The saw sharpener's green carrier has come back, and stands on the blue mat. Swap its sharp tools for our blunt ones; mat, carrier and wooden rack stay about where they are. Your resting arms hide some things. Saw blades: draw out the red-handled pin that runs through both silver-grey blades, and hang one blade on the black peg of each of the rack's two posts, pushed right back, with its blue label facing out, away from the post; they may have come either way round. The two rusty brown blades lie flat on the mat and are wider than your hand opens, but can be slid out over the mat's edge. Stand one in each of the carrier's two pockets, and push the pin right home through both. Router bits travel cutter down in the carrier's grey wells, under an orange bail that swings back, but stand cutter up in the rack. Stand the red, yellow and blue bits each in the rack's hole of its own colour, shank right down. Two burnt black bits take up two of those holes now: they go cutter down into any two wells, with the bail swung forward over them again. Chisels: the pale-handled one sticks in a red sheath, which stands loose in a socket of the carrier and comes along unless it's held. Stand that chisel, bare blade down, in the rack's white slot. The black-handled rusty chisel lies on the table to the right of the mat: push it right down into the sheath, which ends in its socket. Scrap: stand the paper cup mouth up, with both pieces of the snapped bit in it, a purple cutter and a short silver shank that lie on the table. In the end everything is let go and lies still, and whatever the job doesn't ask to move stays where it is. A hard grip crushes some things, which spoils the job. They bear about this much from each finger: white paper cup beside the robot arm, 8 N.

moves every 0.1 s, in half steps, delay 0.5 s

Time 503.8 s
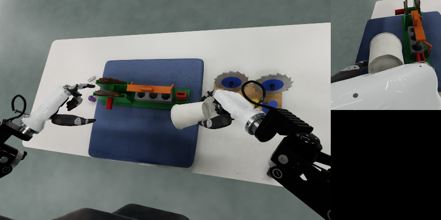C571 R498634284413549497505517598057e576570217 L424618289592539502512466593085e340568220

R469498497491508516500 L529494494511508506500
R469500497493510516500 L529496494511508504500
R468500495491510516500 L530498496511508504500
R468500493492508518500 L530500496510508506500
R468500495492510518500 L530500496507508505500
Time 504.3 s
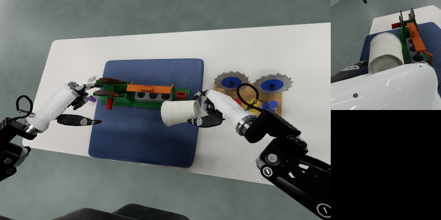C571 R491633285407535502511523597057e575574220 L431617288589546500523457587089e340569222

R468500493492510518500 L529502494507508505500e503526512
R469500490492510518500 L527504494507506505500e503526512
R480502492494506511500 L514518489
R482502492494504511500 L517506494502504502500
R480498492493508514500 L520504496505504503500
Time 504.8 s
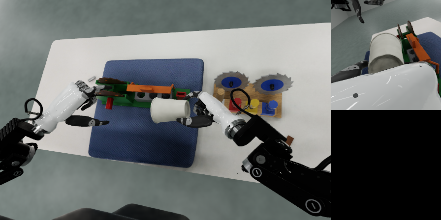C571 R483632285403520511517532593057e573580222 L438617287585552498532450581089e341573226

R478500491493508514500 L518504496504504501500
R479500490495506513500 L518504496504504501500
R481500490495506513500 L516506499
R483500489494506511500 L514506499502504502500
R484500491494504510500 L512506497
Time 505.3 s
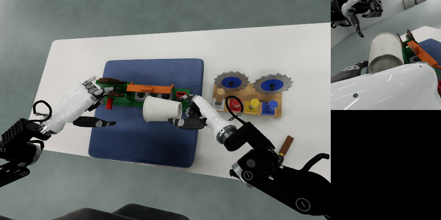C571 R479632285402509517519539590057e572584223 L442618286584555498536448577089e342576229

R486500491494504511500e495534487 L512504499502502502500
R488500490496506511500e497536484 L510504500
R489504488494506510500 L510504498502502502500
R488500490496504509500 L510504498e502516502
R488498492497504507500 L510504498e502518500
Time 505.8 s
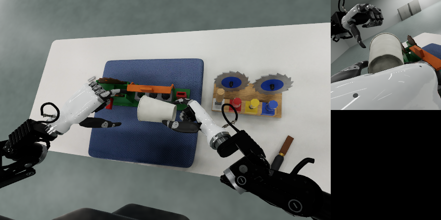C571 R475631283403500523521545587057e571590222 L446619285583556498539446575089e343579231

R490500492495504507500 L507510494498502500500
R492500493497502507500e497524486 L505506497
R492500493497502507500e496528482 L506502501
R492502491495504507500 L506504501502502502500
R492500490495504507500 L506504501
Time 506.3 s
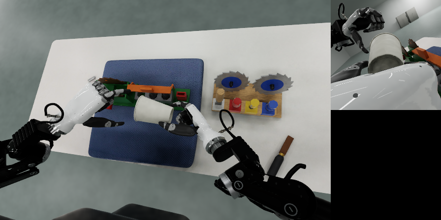C571 R473631282404493529521549584057e570596220 L448620285582557498540445573089e344581233

R492500490496504509500 L508504500
R492500491496504509500 L508504500
R492500491495504507500 L508504498502502502500
R492498491497504507500e491532477 L506504499
R492498491497502507500e491532475 L504504501
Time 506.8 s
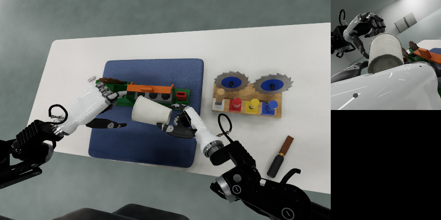C571 R471631281406489532521552583057e569600217 L449621285582557497541445573089e344583233

R494502493 L502502502
R497502497
R497502497
hold
hold
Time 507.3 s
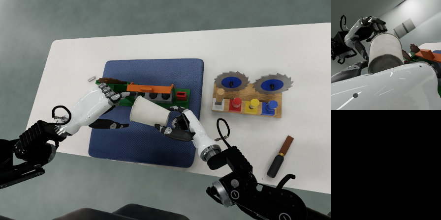C571 R470630279408484535521555581057e568604215 L451622285581558497542444572089e345584234

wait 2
L506504499500496502500
L510508498502494502500
L513506493
L511508496500498500500
L510506498500496502500
L511506494500496502500
L509504494
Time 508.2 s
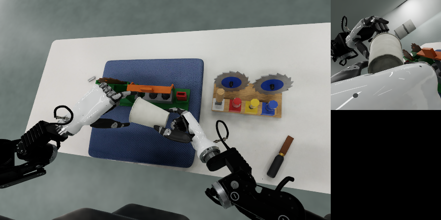C571 R470631279408483536520556580057e567606213 L451623285581559500541444572089e346585235

L509504494
L507506496
L508506498
L506506501
L506506499
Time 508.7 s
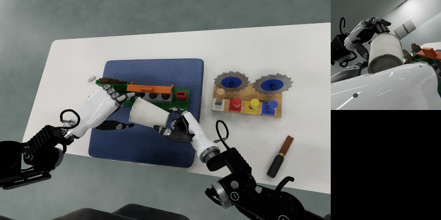C571 R470631279408483536520556580057e567606213 L454625285580560503540444573089e347588237

L506506499
L506506499
L506506499
L506506501e503518497
L506504501e503518497
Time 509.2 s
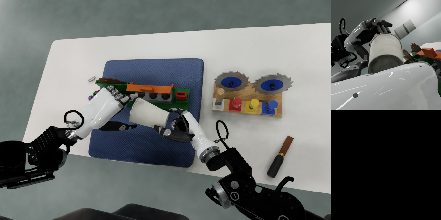C571 R470631279408483536520557580057e567606213 L455626285580560503540444573089e348590238

L505508495498500498476
L502502498500500500476
L500500500500498500490
hold
hold
